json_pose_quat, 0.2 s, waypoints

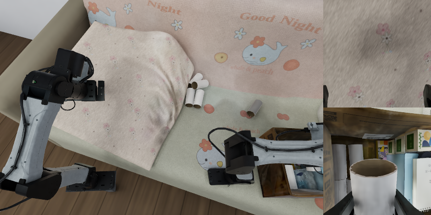R 39 -510 257, 34 -34 -88, -9 -94 33, 36. L 268 259 315, 49 1 -87, 0 -100 -1, 98. Camera -102 14 892, 46 -3 -89, -4 -100 1
{"right": {"position": [0.039, -0.510, 0.257], "rotation": [0.173, 0.969, -0.013, 0.176], "gripper": 0.036}, "left": {"position": [0.268, 0.259, 0.315], "rotation": [0.006, -0.968, 0.003, -0.252], "gripper": 0.098}}

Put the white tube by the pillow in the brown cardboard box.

{"right": {"position": [0.008, -0.547, 0.189], "rotation": [0.146, 0.983, -0.028, 0.108], "gripper": 0.034}}
